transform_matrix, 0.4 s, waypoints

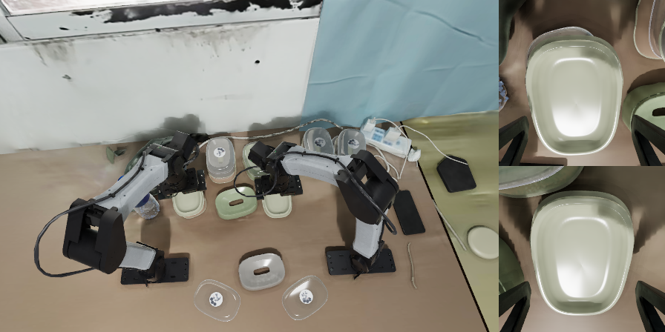R 223 -75 40, -3 -2 -100, 8 -100 1, 97. L 228 218 91, 6 -3 -100, 17 -98 4, 97. Camera -151 24 973, 46 -1 -89, -4 -100 -1
right matrix: 0.996 0.080 -0.026 0.223 0.080 -0.997 -0.017 -0.075 -0.027 0.015 -1.000 0.040; gripper: 0.097
left matrix: 0.983 0.174 0.062 0.228 0.176 -0.984 -0.031 0.218 0.056 0.041 -0.998 0.091; gripper: 0.097

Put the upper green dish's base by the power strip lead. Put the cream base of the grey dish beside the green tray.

right matrix: 0.998 0.052 -0.024 0.221 0.052 -0.998 -0.019 -0.075 -0.025 0.017 -1.000 0.030; gripper: 0.098
left matrix: 0.979 0.202 0.025 0.226 0.203 -0.979 -0.011 0.218 0.023 0.016 -1.000 0.081; gripper: 0.098
